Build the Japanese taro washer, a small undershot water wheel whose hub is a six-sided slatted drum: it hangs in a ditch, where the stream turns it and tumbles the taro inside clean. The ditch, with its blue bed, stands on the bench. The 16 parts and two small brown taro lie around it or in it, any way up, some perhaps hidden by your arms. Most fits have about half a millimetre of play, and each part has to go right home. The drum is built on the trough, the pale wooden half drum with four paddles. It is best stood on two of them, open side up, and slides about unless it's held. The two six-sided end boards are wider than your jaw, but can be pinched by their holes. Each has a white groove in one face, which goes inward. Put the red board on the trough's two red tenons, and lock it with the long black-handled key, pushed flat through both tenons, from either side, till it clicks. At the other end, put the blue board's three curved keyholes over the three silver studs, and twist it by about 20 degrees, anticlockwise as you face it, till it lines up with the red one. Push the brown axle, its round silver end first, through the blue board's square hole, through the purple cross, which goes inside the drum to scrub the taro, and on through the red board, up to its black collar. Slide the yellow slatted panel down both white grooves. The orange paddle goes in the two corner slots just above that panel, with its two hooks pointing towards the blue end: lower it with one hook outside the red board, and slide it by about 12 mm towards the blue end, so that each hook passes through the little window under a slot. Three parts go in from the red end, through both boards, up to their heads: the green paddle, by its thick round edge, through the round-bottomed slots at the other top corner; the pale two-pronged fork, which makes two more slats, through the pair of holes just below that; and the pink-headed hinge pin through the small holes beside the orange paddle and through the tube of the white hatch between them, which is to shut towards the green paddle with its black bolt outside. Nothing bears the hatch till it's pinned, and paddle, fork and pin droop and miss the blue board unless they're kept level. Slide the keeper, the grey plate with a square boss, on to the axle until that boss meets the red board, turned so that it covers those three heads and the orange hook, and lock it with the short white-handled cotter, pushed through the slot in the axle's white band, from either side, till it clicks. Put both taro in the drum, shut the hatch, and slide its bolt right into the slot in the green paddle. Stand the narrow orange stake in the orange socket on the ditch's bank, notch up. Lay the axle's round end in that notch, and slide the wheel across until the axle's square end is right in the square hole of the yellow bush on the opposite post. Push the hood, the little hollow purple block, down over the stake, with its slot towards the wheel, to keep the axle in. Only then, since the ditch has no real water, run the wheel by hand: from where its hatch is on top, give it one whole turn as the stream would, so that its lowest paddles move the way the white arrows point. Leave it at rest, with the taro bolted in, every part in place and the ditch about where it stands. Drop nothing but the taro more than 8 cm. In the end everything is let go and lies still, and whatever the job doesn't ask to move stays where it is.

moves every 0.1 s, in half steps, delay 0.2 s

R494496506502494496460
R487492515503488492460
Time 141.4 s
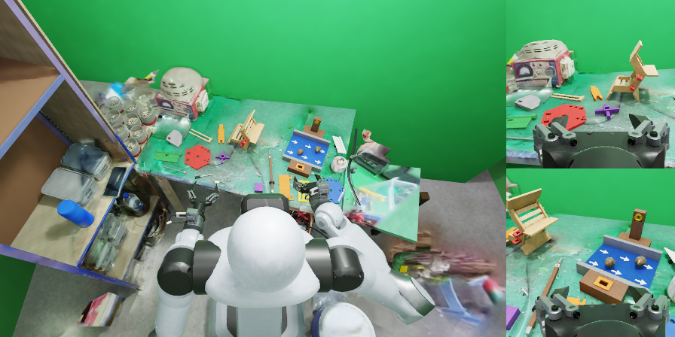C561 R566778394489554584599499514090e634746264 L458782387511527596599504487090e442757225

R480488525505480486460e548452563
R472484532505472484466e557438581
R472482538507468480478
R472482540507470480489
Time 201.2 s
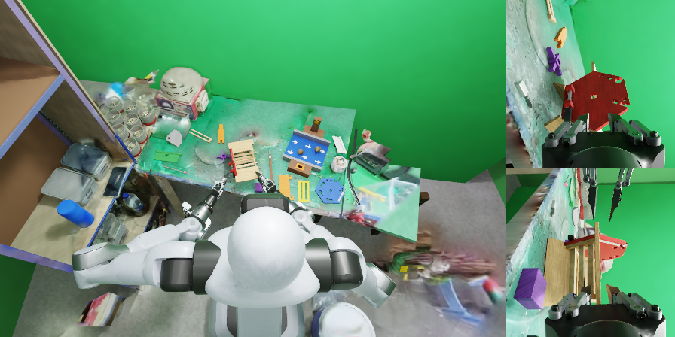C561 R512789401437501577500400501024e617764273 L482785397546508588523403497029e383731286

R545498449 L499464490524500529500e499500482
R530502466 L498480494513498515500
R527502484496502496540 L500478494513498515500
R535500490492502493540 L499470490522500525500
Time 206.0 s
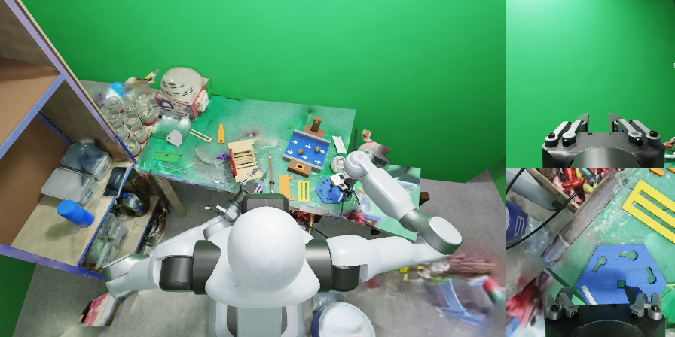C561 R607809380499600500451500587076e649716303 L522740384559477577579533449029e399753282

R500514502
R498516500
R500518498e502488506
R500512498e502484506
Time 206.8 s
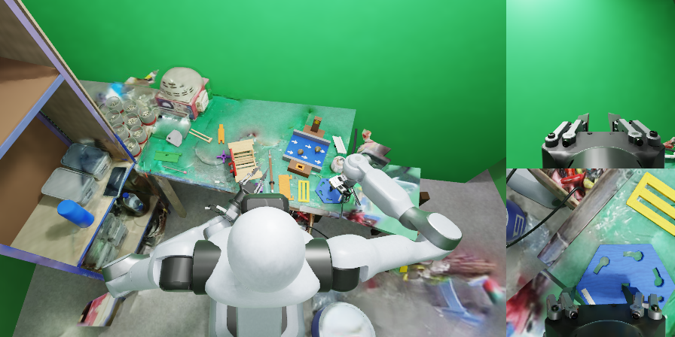C561 R608813381499600500452499588067e649714304 L522740384559477577579533449029e399753282

R498500498500500500488
R498500500500500500488
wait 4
R500482500
R500464500
R502454504
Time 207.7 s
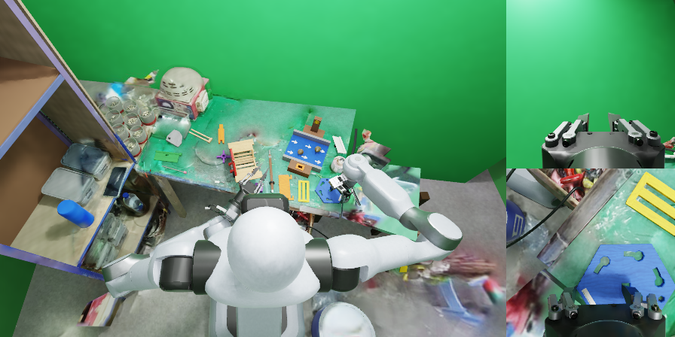C561 R607812380499600499452500588067e649714304 L522740384559477577579533449029e399753282

R500454506
R500472504
R500488504e502486500
R502496500e502488502
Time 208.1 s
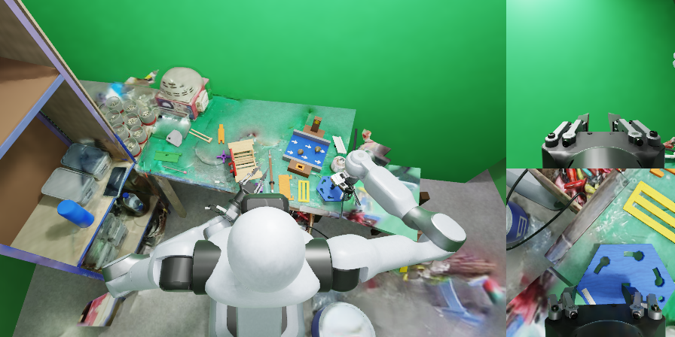C561 R607805380499600500452500588067e650712304 L522740384559477577579533449029e399753282

R502498502
hold
hold
hold
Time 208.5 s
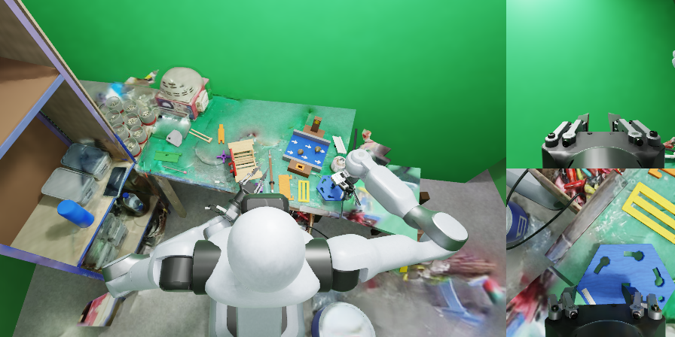C561 R607805380499600500452500588067e650710304 L522740384559477577579533449029e399753282

hold
R492482501498504506490
R484468501497506512490
R476442508495512520490
R466426506492516527490
R465414510494518530490
R463414510494518530490e506472498
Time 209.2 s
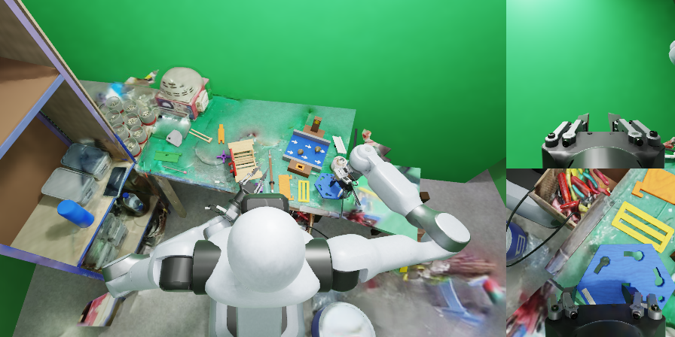C561 R602797380487599496458498591067e650709303 L522740384559477577579533449029e399753282

R465414510492518531490e504472500
R464416506490518531490
R464418506490518529490
R464418506492518529490
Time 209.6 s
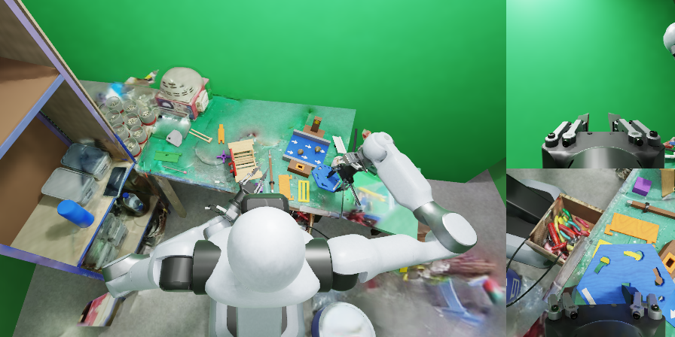C561 R591776381460591493472495596067e651703302 L522740384559477577579533449029e399753282

R462418506492518531490
R464418506490518531490
R462418506490518531490
R462420504490518531490
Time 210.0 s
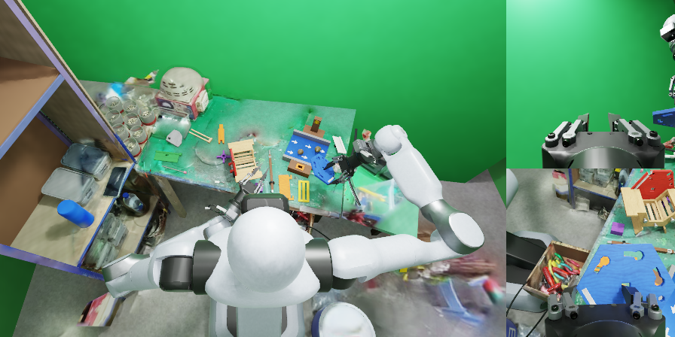C561 R582759382439579493486497599067e652699301 L522740384559477577579533449029e399753282

R462426506492518531490
R460430509492518531490
R460440505490518531490
R458448503490518531490
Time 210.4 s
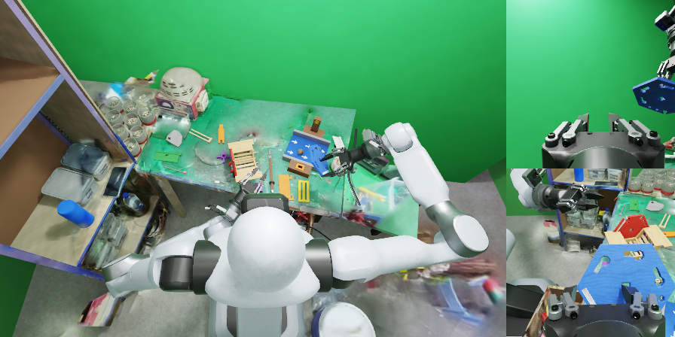C561 R573742383422562498499503600067e652697298 L522740384559477577579533449029e399753282

R458456503492518531490
R458462501492516531490
R458472499490516531490
R458480499488516531490
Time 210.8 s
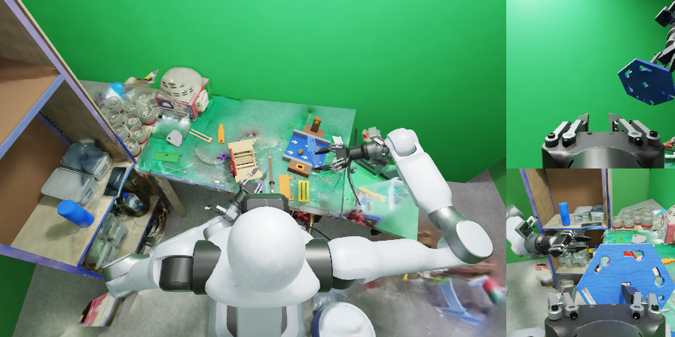C561 R564731385409542506511510599067e653696294 L522740384559477577579533449029e399753282

R456488499488516531490
R456492499490516531490
R456496497490516531490
R456496497490516533490
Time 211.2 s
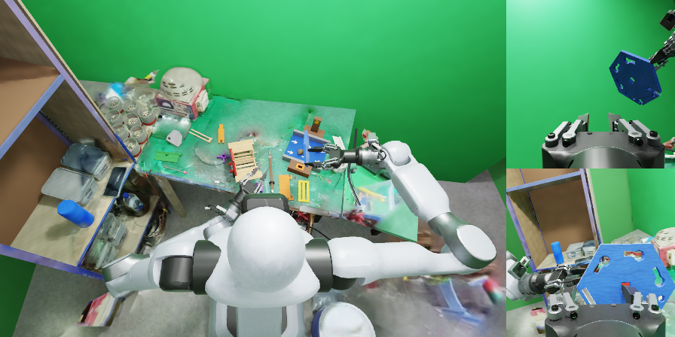C561 R555727386403521516520521596067e653696290 L522740384559477577579533449029e399753282

R456496497488516533490
R456498497488516531490
R454496497490516531490
R452494497490516533490
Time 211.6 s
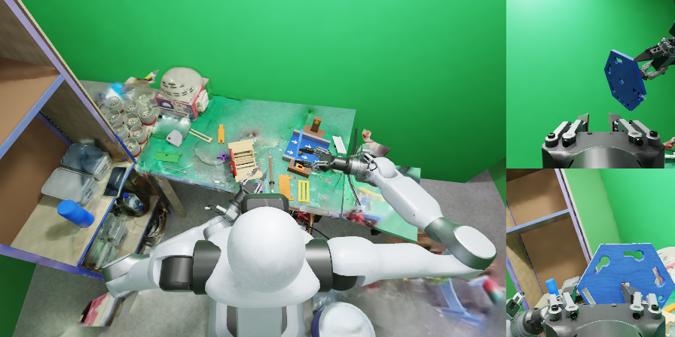C561 R546725387404499528526533591067e653696289 L522740384559477577579533449029e399753282

R454494495488514533490
R458496495490512529490
R470500496493508518490
R476500496495506514490
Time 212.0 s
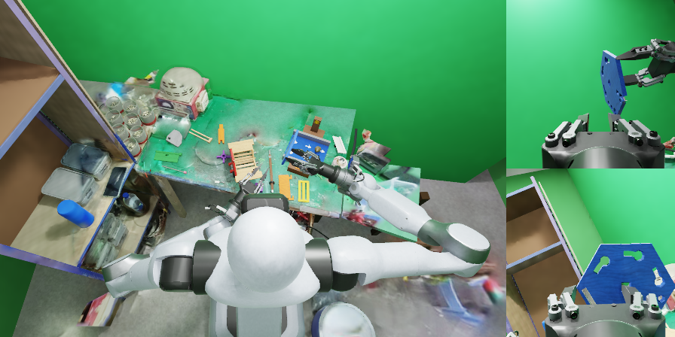C561 R538723388411480540528545585067e653699292 L522740384559477577579533449029e399753282

R480496501495508514490
R478498497495506514490
R482498497497506512490
R486500499497504510490
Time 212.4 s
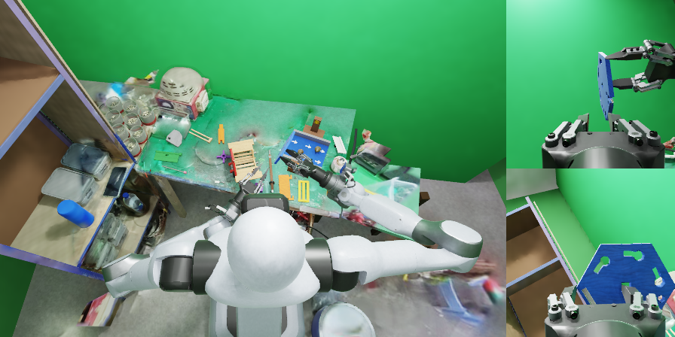C561 R534722388415474545528550582067e653701295 L522740384559477577579533449029e399753282

R486498499497504510490
R486498501497504510490
R486498497497504510490
R494500498498502506490
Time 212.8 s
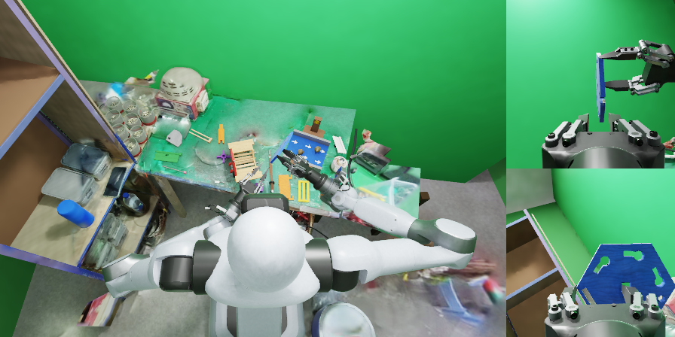C561 R531722388419468549527554580067e652704297 L522740384559477577579533449029e399753282

R496502496
R500500498
hold
L511494515502498500500
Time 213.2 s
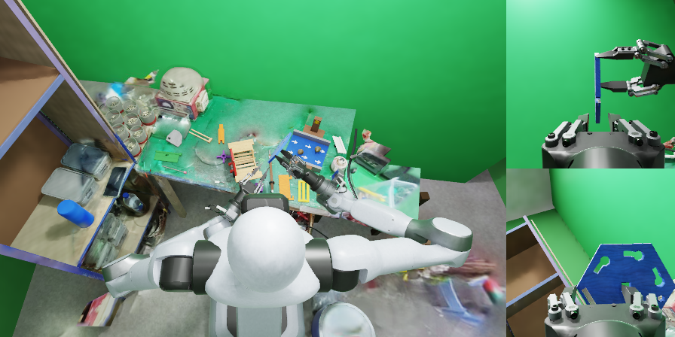C561 R530721388420466550526555579067e652706299 L522740384559477577579533449029e399754282

L522490529504498502500
L517492521
L513496519
L515498521
L515496521
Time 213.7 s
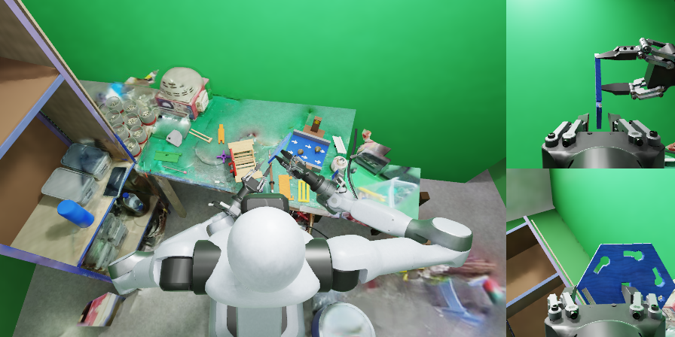C561 R530721388420466550526555579067e652706299 L525738388559476577580534450029e403757285

L511498517
L509498515
L509498513
L509498513
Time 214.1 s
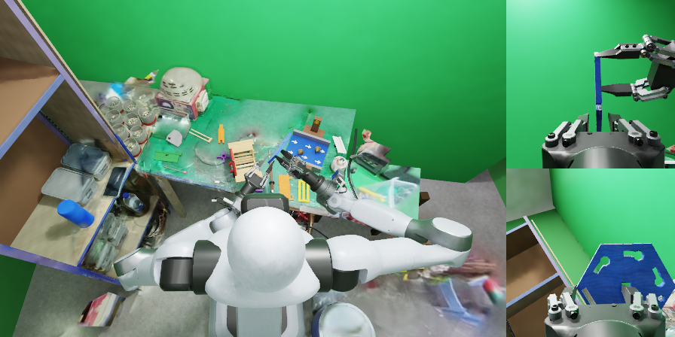C561 R530721388420466550526555579067e652706299 L527737391559476577580534450029e405759287

L509498513
L507498512
L504500508500500500470
L502502504500500500470
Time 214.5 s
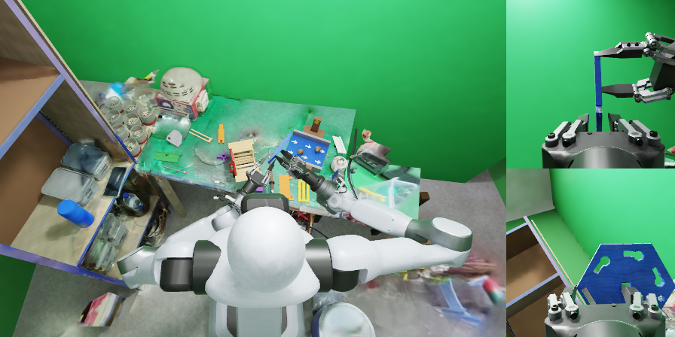C561 R530721388420466550526555579067e652706299 L529736394559476577580534450029e407760289

L500502504500500500482
L500502502500498498493
L500502502500498498492
L500500502500500500492
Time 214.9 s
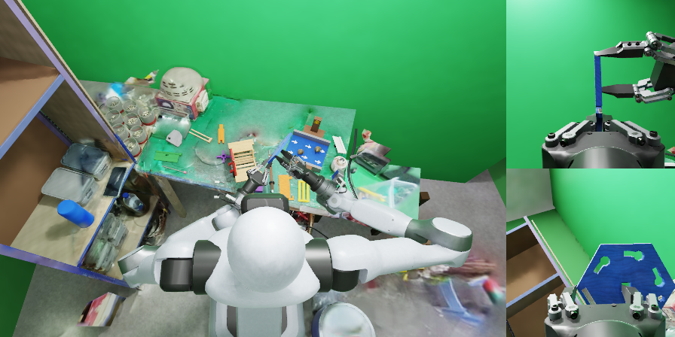C561 R530721388420466550526555579067e652706299 L529736394559476577580534450008e407761290

hold
hold
hold
hold
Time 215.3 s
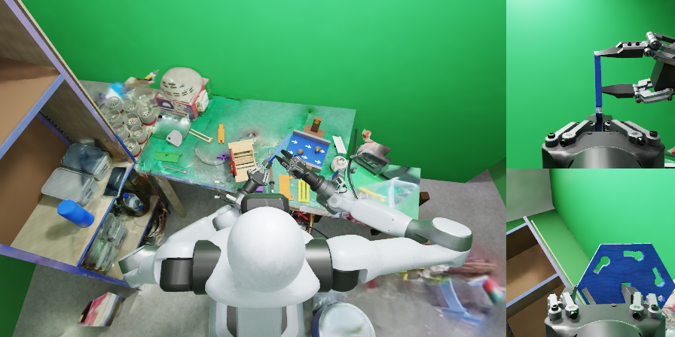C561 R530721388420466550526555579067e652706299 L530736394559476577580534450008e408761290

R498500500500500500514
R498500500500500500510
R500500500500500500507
hold
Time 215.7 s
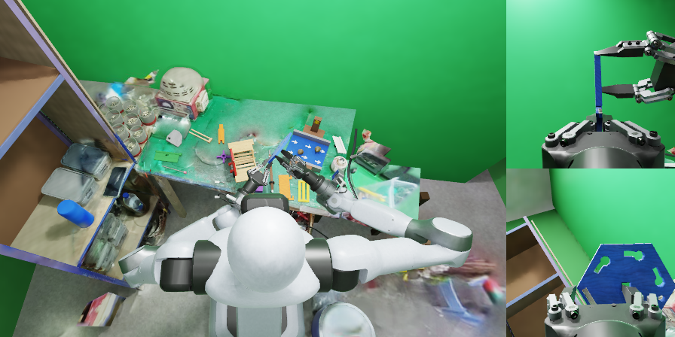C561 R530721388420466550526555579076e652706298 L529736394559476577580534450008e408761290

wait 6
R514506493
R527510484
R541520477
R546524473498502500500
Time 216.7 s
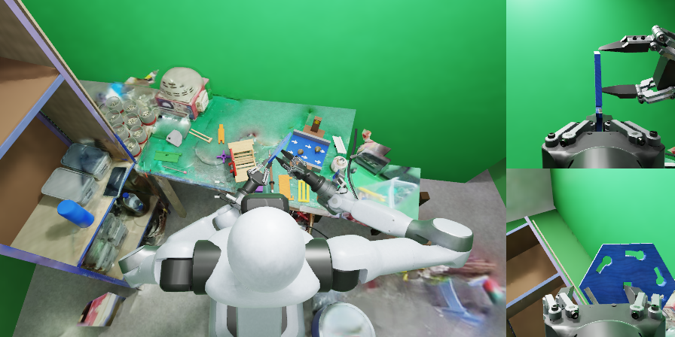C561 R533722386420466550526555579076e652705297 L529736394559476577580534450008e408761290

R537534484492504503460
R522538495486504507460
R512554503479504511461 L498504504500502506492
R510568507475506512480 L497508508503506512492
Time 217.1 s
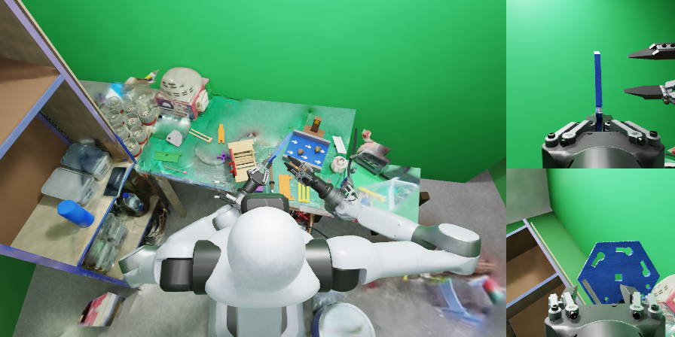C561 R540728383422467553526560576046e653702293 L529736394559476577580534450008e407760290

R506548504482504507491 L495504508503504510492
R504548502483504509500 L491510515503506516492
R506560506477506511500 L491518519504512524492
R504554504479504509500 L487510521503508520492
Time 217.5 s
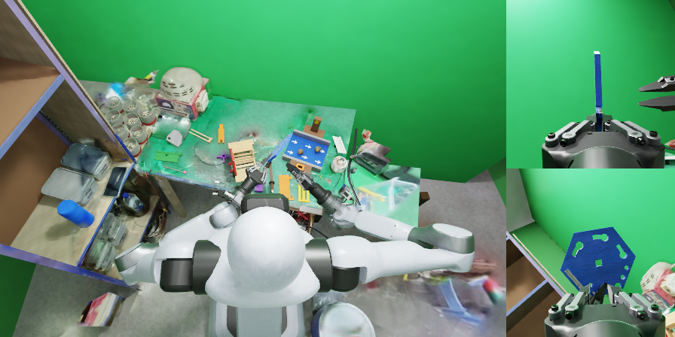C561 R541738385426469560524571566027e652706295 L529738395563479575575540447008e405758292

R496552504479506509500e494534500 L489512523503508520492
R488564507475506512500e490546503 L491518521504514526492
R488552503481504511500 L485514523505508522492
R482548505483506509500 L487510523505508520492
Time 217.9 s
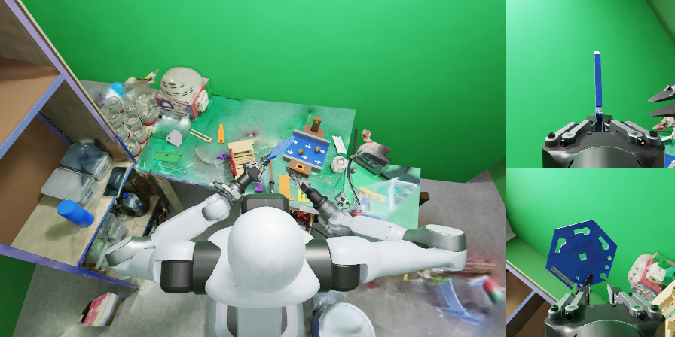C561 R541751386432475569520584550027e651712297 L528741399574491567560554441008e398751297

R472554508479506509500 L493518520504512524492
R470552504479504509500 L486514525503508522492
R466550502481506509500 L487512523503508520492
R456554503479506509500e476562504 L489514521503510522492
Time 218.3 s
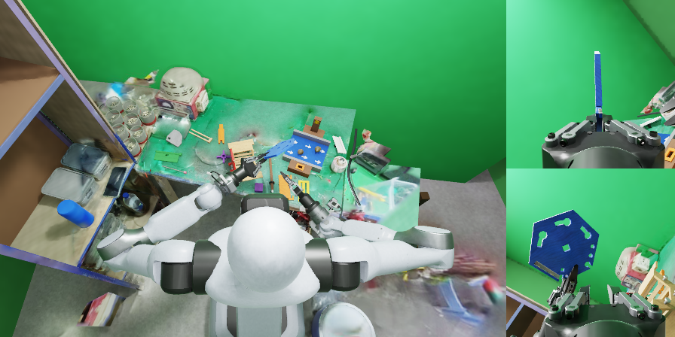C561 R536762388436481574515592537027e648722299 L526744402579500561547564439008e394744302

R448554501479504511500e472568500 L487514523503510522492
R450548505481506511500 L487514523505510522492
R448548505481506509500 L489516523505510522492
R446546505483504509500 L487516523504510524492
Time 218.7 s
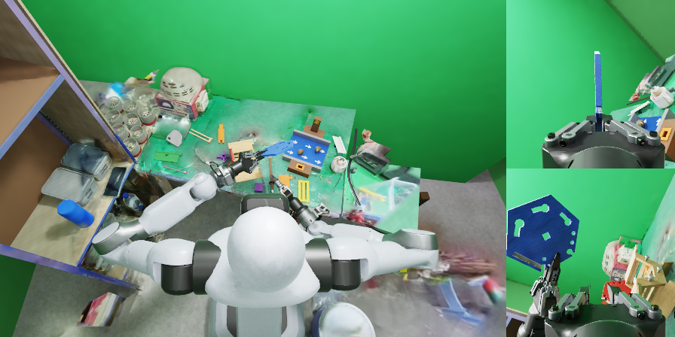C561 R527773388440488579510597522027e643733300 L525746405583512555531571437008e392740306

R468528502490502505500 L491510517503506514492
R468530502488504505500e475544486 L491508519503506514492e505498514
R458542505482506507500e463558482 L491518519503510522492e505494522
R450542503483504511500 L490508527505510520492
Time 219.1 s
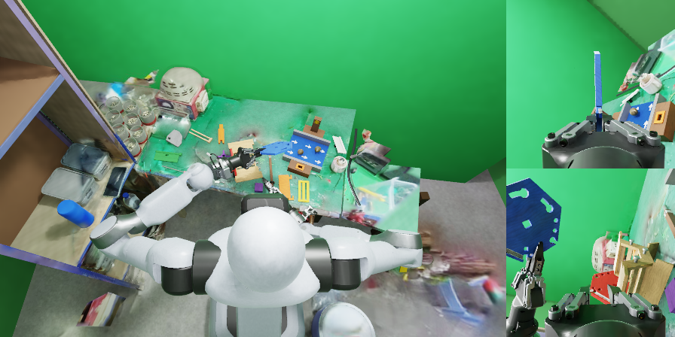C561 R519781389443494582506599512027e636743302 L524750408584522549517576437008e392736311

R462536504486504507500 L488512527506512524492
R466532504488504505500 L488522529504514532492
R480516503492502504500e479528481 L486518533506516534492
R496506502e491516477 L488516533506516532492
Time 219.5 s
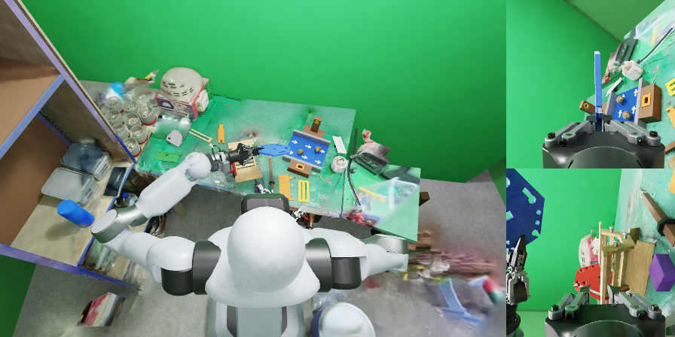C561 R509788390445500584500600500027e630751300 L521753412583537542495579438008e394733317

R506502504 L486520535506516532492
L488520535506516532492
L488520535506516534492
L488520531506516534492
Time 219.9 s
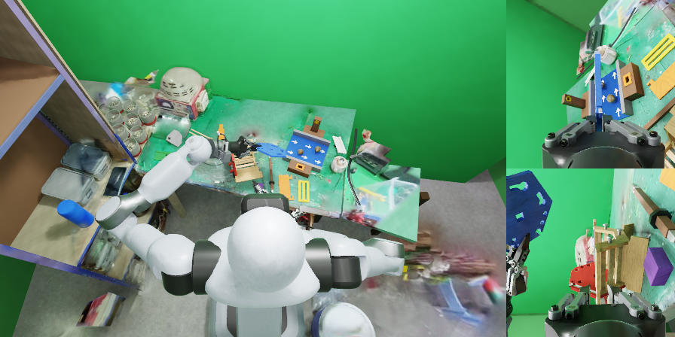C561 R509789390446501584499600499027e628754298 L519757416578553534472578443008e397729326

Re495510480 L490520531506516534492
Re494510476 L492522529504514534492
L498522526504514534492
L500522524506514534492
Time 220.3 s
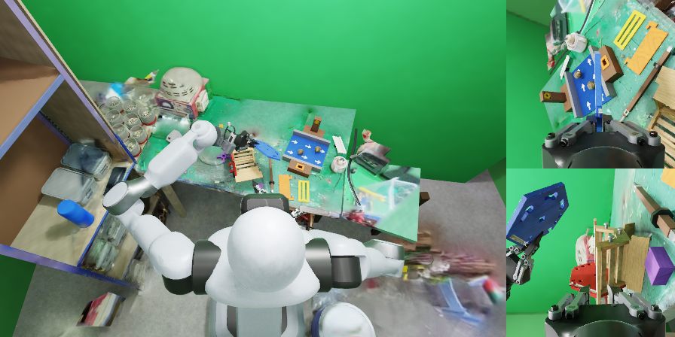C561 R509789390445500584499600499027e628755296 L517761422566570527447569451008e403724337

L501524520506512534492e547484547
L503526518504512536492e551482547
Re495510478 L509526513504512536492
Re492510476 L509524515506510536492
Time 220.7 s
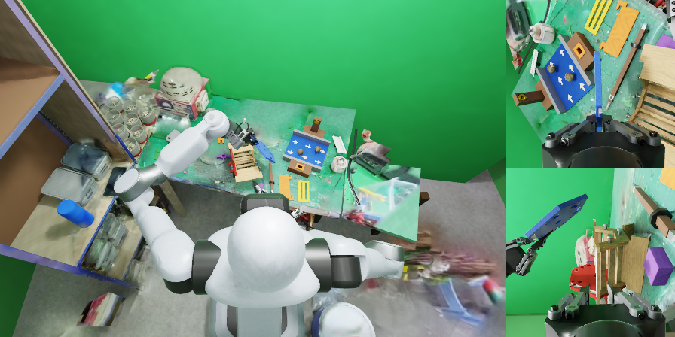C561 R509789390446500584499600499027e628755295 L516766425549584525426555460008e411719347

L511526511504510536492
L513528509504510536492
L513528509506510538492e561446542
L512530507506508538492e565438540
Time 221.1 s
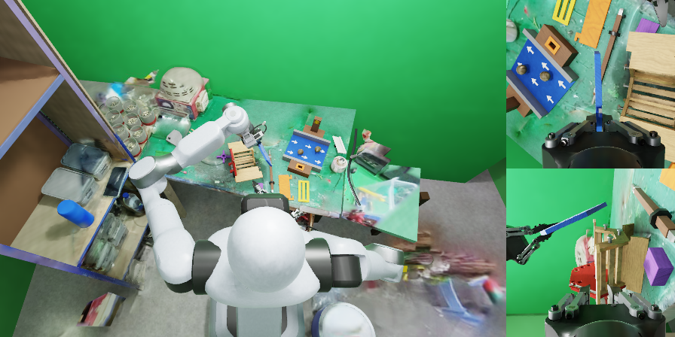C561 R509789390446500584499600499027e627756293 L517771428527593525412534468008e423714356

Re495508480 L509528509506508538492
Re493508480 L509528509504508536492
L504516506503504520492e543458519
L500510504503502512492e525450512
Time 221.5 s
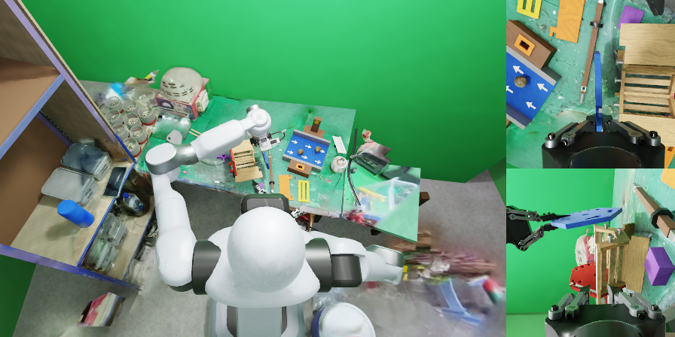C561 R509789390445500584499600499027e627757291 L520777429504596528404511475008e436705364

L489510509503502516492
L494512502503504510492
L490510501e502472502
Re493508482 L484506501e494464500
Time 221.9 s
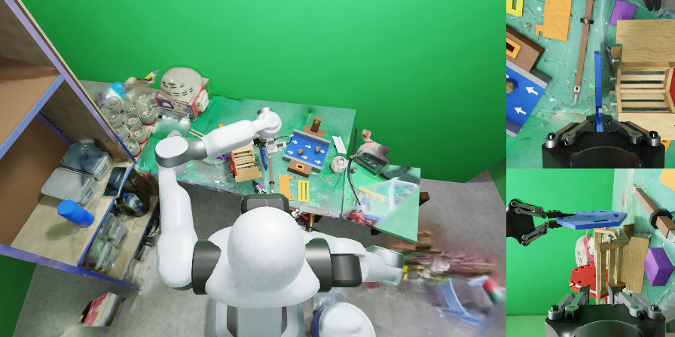C561 R509789390446500584499600499027e626757290 L520780429494595529402501478008e442698366

Re493508482 L482504501500500504492
L484506499
L488506499
L492504499e498478500
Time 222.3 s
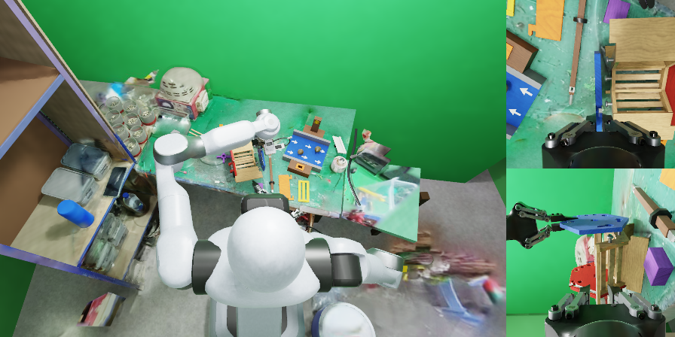C561 R509789390446501584499600499027e626758289 L518781429493595529402500478008e442694366

Le502478500
hold
L504502500
L504502500
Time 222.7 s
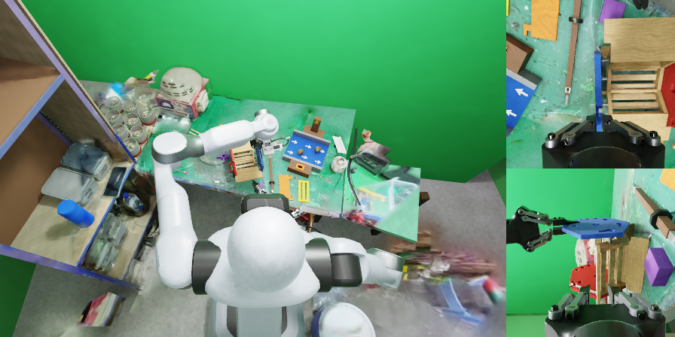C561 R509789390446500584499600499027e626758288 L516781429493595529403500478008e441692366

hold
hold
hold
hold
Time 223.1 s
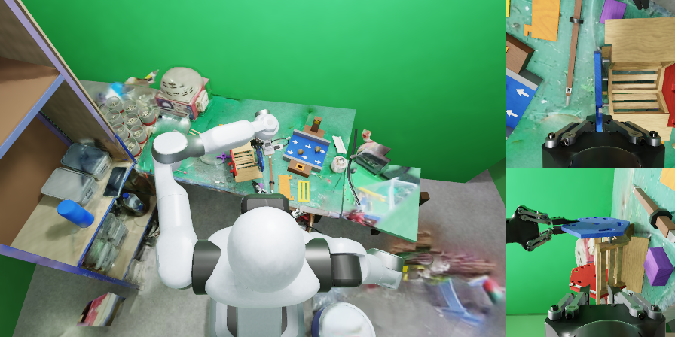C561 R509789390446500584499600499027e625758289 L516781428493595529402500478008e441692366

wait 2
R491500513502502498500
R484500525
R487498523
R491500519502500500500
R489500519e482514501
R489498521e482516499
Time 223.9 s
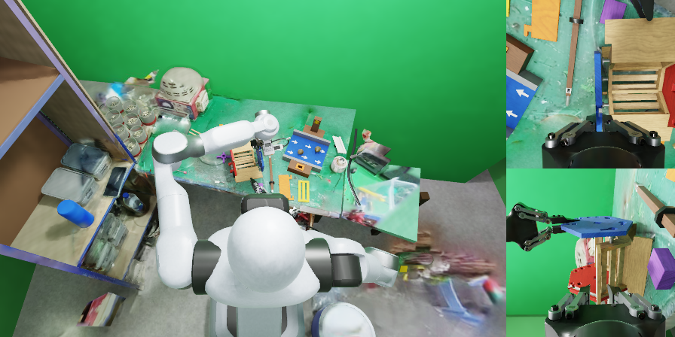C561 R506789394446500584500600500027e622761290 L516781428493595529402500478008e441692366

R493500518
R495502514
R493500514
R493498514
